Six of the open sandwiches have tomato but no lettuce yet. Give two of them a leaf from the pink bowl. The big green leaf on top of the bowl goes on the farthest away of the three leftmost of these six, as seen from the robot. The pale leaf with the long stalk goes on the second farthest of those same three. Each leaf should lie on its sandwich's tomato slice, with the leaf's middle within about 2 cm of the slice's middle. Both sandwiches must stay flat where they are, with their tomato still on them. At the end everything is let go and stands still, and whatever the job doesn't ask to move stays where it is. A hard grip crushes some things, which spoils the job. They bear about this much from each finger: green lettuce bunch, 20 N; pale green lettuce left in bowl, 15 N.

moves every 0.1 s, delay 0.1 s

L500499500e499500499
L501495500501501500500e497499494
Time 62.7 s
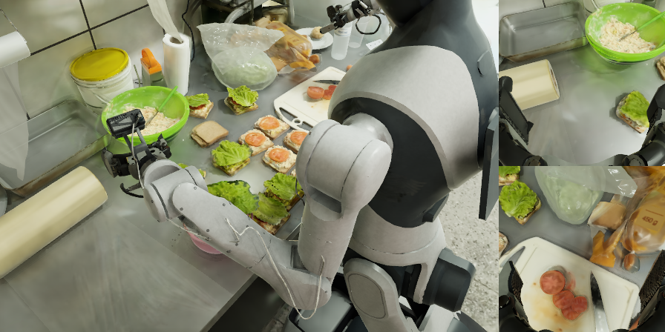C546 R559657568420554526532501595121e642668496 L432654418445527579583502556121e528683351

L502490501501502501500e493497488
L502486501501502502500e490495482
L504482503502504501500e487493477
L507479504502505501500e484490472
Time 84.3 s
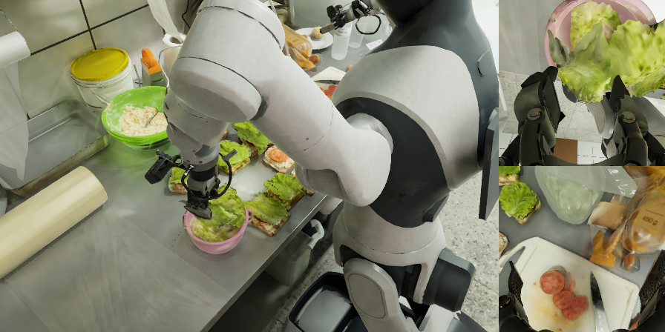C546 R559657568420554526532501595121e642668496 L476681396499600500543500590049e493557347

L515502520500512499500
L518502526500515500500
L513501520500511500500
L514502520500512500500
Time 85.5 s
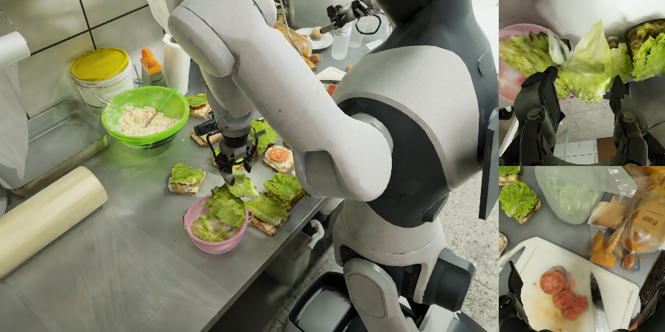C546 R559657568420554526532501595121e642668496 L493683421500600500583500555049e491557372

L514501520501511500500
L518502526500515500500
L514501521500511499500
L514502521500511499500e500506516
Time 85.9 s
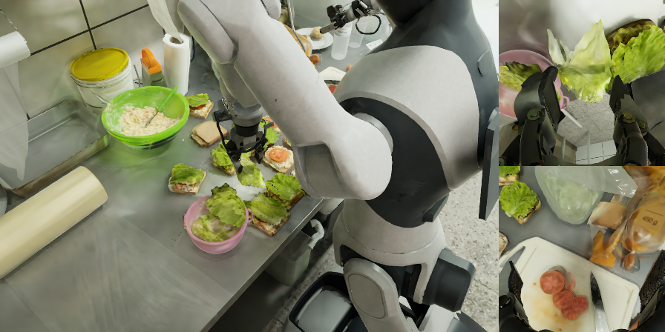C546 R559657568420554526532501595121e642668496 L499683430500600500592500540049e493558381

L517502527500515500500
L515501520501512499500
L514501520500511499500
L518502526500515500500
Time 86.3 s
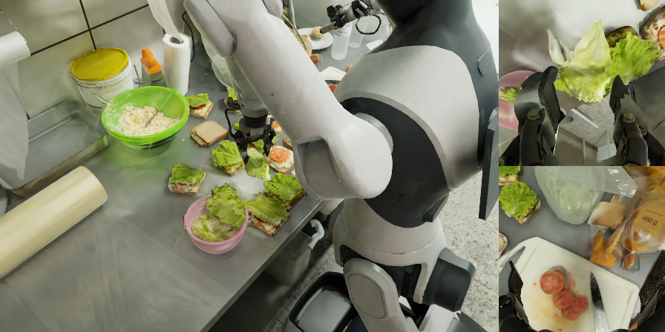C546 R559657568420554526532501595121e642668496 L504684439500600500597500523049e494560388

L515501521501511500500
L515501520500511499500
L518502526500515499500
L514502520500511500500
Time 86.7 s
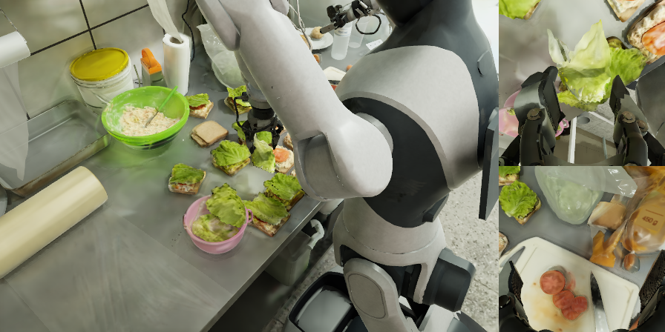C546 R559657568420554526532501595121e642668496 L510684448500600500600500505049e498562396

L514502520500511500500
L518502527500515500500
L515501520501511499500
L513503517500511499500
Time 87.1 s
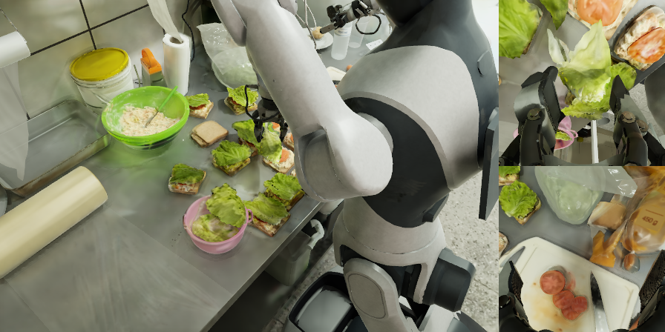C546 R559657568420554526532501595121e642668496 L516685457500600500599500487049e502566404

L514505521500515500500
L518513525501514500500
L517519523500510499500
L512515514500506499500e496520514
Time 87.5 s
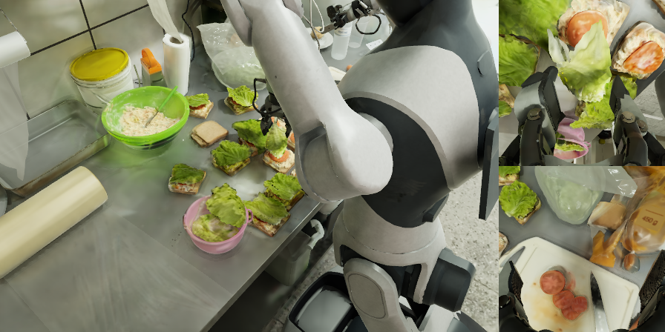C546 R559657568420554526532501595121e642668496 L521688465500600500595500469049e504570410

L505516505e490519508
L504520501
L503520500
L501517500
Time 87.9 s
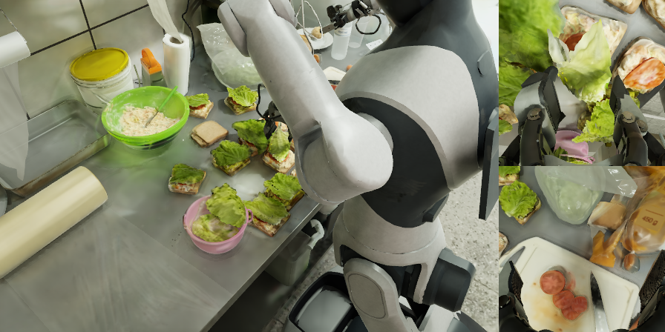C546 R559657568420554526532501595121e642668496 L523695467500600501594500465049e503577414

L500513501e491515503
L501510500e489514501
L504508500
L502507500
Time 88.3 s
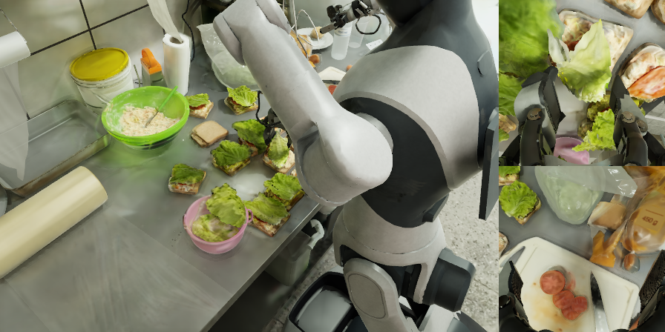C546 R559657568420554526532501595121e642668496 L523701467500600500594500465049e501582416

L501507501
L500508500
L501508500e491513500
L500505500500500500522e491511499
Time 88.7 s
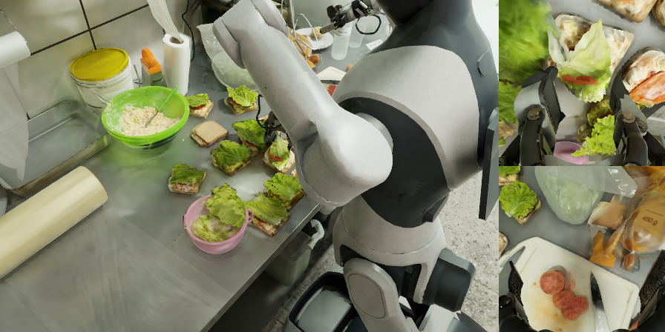C546 R559657568420554526532501595121e642668496 L523703467500600500594500465049e500584417

L503502501500499498522
L502500501500500499514
hold
hold
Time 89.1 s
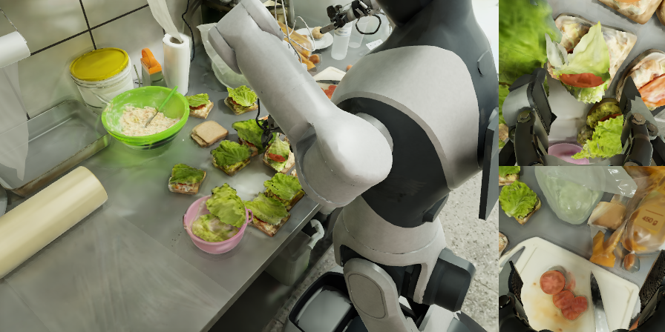C546 R559657568420554526532501595121e642668496 L523704467500600500594500465069e498585416

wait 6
L500479500503500499510
L500458501506499498510
L499448503512499496517
L500450503516500495512
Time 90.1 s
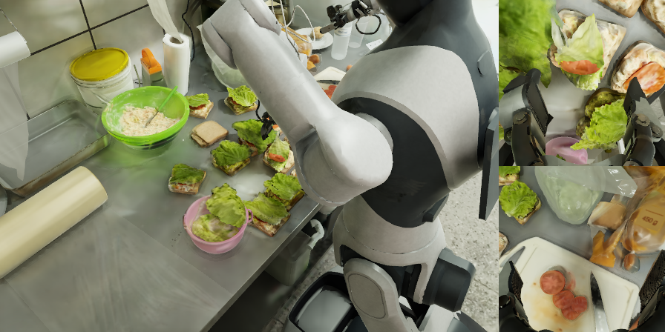C546 R559657568420554526532501595121e642668496 L524694468503600506594499466080e495579410

L500451501516500495517
L500451501516500494512
L499471500510500497507
L499491499503500499500
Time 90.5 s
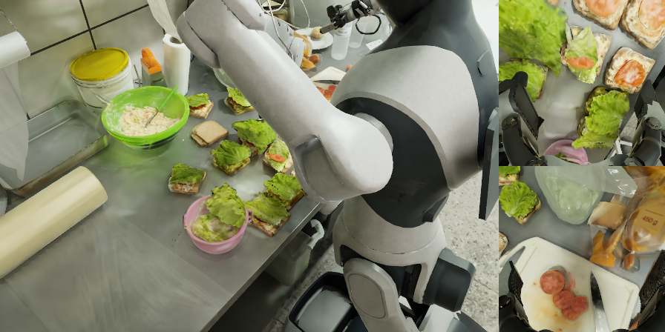C546 R559657568420554526532501595121e642668496 L524675468511595528594499466099e489569394

hold
hold
hold
hold
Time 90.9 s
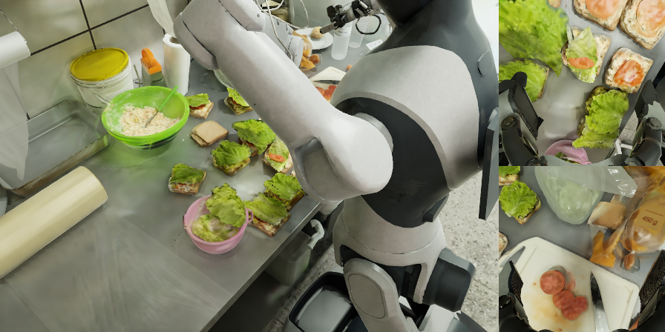C546 R559657568420554526532501595121e642668496 L524674468511595529594499465100e488568392

hold
hold
hold
hold
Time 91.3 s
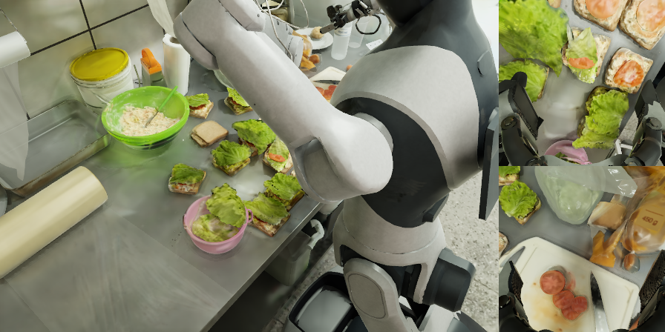C546 R559657568420554526532501595121e642668496 L524674468511595529594499465100e488568392

hold
hold
hold
hold
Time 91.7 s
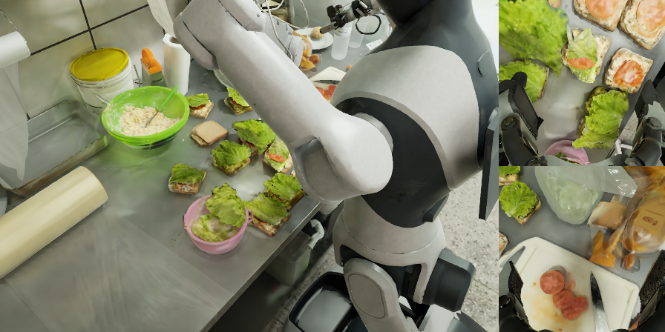C546 R559657568420554526532501595121e642668496 L524674468511595529594499465100e488568392

hold
hold
hold
hold
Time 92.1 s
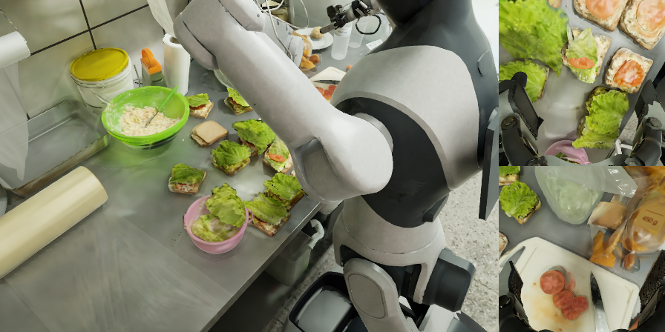C546 R559657568420554526532501595121e642668496 L524674468511595529594499466100e488568392

done
